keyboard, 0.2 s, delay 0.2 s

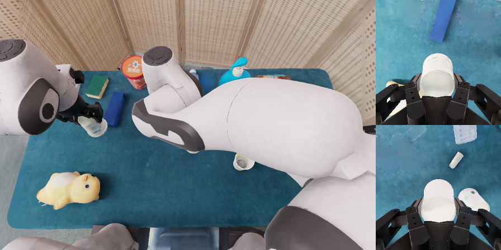R -75 697 310, -1 100 -2, 98 1 -19, 56. L -328 613 259, 0 100 0, 99 0 14, 56. Camera 849, 0 93 37, 100 0 0

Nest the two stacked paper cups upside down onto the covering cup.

R> d15 r5 s11 e5
